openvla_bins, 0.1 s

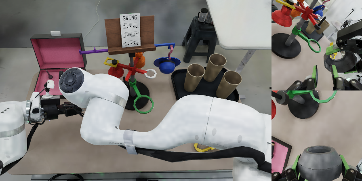R -138 76 825, 7 29 95, 39 87 -30, 83. L -199 68 836, 94 -7 35, 35 17 -92, 33. Camera 982, -1 -54 -84

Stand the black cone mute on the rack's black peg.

128 128 128 128 128 128 126 122 123 136 131 124 138 107
